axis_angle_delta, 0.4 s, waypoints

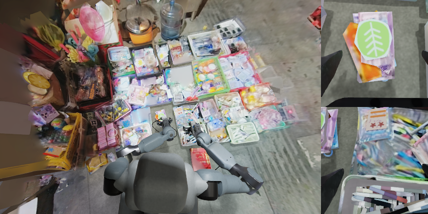R 429 -227 186, 57 23 -79, 37 -93 0, 101. L 482 -5 136, 60 14 -79, 29 -96 5, 101. Camera 71 3 1504, 36 2 -93, 5 -100 0

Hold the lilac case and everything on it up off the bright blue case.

right position: 0.5 1.2 -1.3; rotation: 0.01 1.00 -0.04 0.8
left position: -0.8 0.3 -2.1; rotation: 0.76 0.31 0.57 2.9
